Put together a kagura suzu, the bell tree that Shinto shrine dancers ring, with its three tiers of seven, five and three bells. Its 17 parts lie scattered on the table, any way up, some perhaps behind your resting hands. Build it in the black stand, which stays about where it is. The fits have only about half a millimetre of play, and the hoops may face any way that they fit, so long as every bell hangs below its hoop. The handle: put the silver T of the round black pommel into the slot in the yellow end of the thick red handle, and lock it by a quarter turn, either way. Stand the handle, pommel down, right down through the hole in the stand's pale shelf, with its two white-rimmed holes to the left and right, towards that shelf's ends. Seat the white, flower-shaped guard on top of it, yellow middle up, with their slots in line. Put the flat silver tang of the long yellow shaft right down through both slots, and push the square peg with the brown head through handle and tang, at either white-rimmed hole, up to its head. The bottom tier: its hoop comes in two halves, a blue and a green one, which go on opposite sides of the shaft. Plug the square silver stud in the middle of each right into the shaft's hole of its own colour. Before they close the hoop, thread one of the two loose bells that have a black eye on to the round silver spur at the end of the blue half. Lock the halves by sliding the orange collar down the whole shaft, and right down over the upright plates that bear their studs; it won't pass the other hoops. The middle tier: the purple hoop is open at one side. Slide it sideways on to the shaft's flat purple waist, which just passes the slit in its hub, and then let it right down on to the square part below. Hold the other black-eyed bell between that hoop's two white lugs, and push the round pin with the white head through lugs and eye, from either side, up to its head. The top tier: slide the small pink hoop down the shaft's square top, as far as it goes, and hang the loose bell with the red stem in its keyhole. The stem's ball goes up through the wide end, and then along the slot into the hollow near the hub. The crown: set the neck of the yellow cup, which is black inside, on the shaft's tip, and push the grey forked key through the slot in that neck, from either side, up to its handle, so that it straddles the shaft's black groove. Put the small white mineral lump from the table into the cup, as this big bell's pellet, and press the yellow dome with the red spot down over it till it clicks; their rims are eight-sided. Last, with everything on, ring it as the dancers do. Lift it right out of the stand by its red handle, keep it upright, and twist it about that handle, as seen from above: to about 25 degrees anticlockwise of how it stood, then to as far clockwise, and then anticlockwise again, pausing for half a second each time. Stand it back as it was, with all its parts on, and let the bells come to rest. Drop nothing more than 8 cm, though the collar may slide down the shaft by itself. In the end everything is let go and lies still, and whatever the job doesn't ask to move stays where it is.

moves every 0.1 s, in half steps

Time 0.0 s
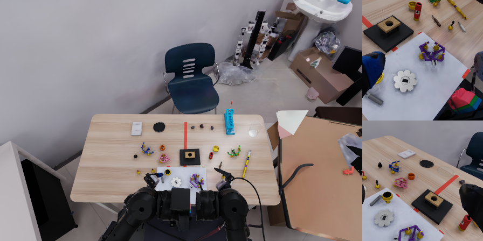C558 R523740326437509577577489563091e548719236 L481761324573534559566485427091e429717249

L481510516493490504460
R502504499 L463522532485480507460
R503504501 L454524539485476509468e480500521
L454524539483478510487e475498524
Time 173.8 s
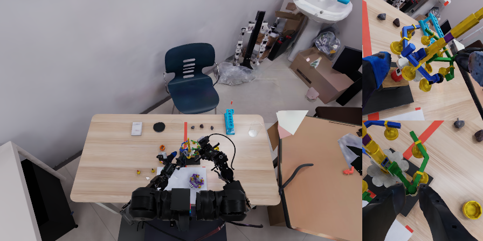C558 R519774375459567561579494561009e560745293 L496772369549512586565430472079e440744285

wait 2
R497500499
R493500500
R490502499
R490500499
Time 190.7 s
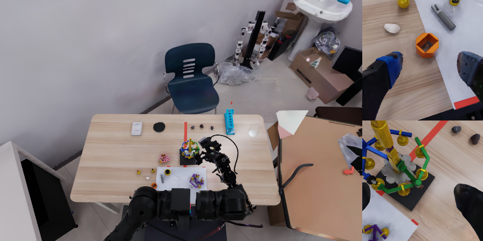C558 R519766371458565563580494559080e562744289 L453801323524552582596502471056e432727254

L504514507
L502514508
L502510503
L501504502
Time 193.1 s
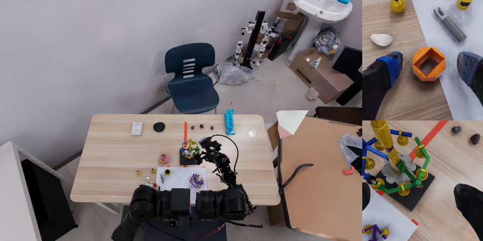C558 R519766371458565563580494559080e562744289 L456809332524550583596501471049e437736262

L499504498498498501460
L499502498498498501460
L497502499498500501470
L497504499498500501469
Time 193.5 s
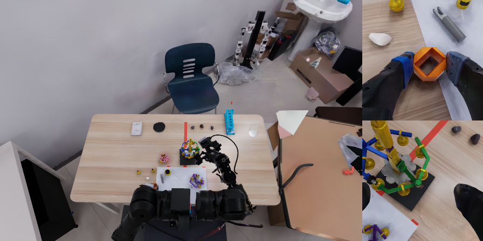C558 R519766371458565563580494559080e562744288 L456809332524551583596501471032e437736261

L497504499498500501469
R504498495512492497500 L496484500
R507494491525482495500 L493464500498498501490
R510498482528476492500 L496450500
R509498480528476492500 L499448503
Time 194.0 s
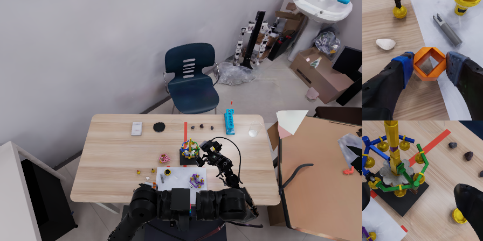C558 R520764369452555568573481566080e566742284 L456804332524553582596501472032e435733259

R508502479525478492500 L514442512504504500490
R507504477525478492500 L525434522504506500490
R504506484515486493500 L522448522505504497490
R505506485511488496500 L524450525503506498490
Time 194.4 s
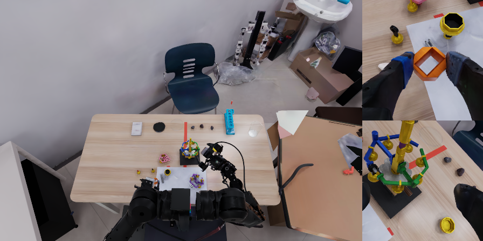C558 R521763366445545571563467570080e571739280 L459795335526552581595502469032e432729257

R504502488514486496500 L530448526502508499490
R508506486515486493500 L537430538505508497490
R507506491509492495500 L524454525505504497490
R505504490511490496500 L526454524505506497490
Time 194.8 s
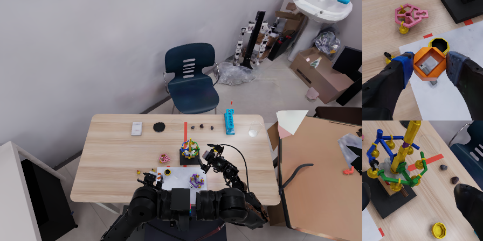C558 R522762364441539570556457571080e574737278 L465786339530552580594501465032e430728258

R506502487519484496500e522480498 L534448526502508499490
R509506488516486495500 L537440531505508497490
R510506485519484493500 L524454525505506497490
R509500483526480493500 L514474515
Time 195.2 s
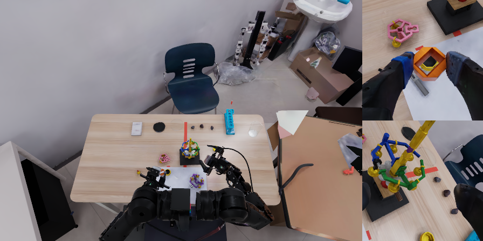C558 R523761362434531569548447570080e577734278 L470779343533553578592500461032e429728260

R511504484527480491500 L511476514
R512502486527480491500 L513476513504502500490
R511500487524482493500 L526460524505506497490
R510502489520484495500 L537446534505510497490
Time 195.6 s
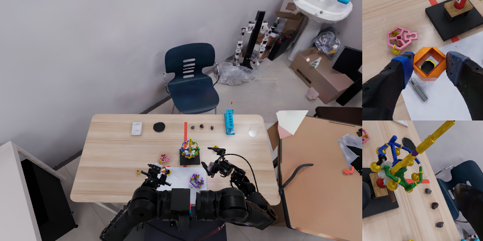C558 R524761358425521563534430563080e579732278 L472774346534553578591501459032e428729262

R508502490517486494500 L541434538507510496490
R509500492519486493500 L545438536505510497490
R508496493520486495500 L546438538503510498490
R508498493520486495500 L547436539505510497490
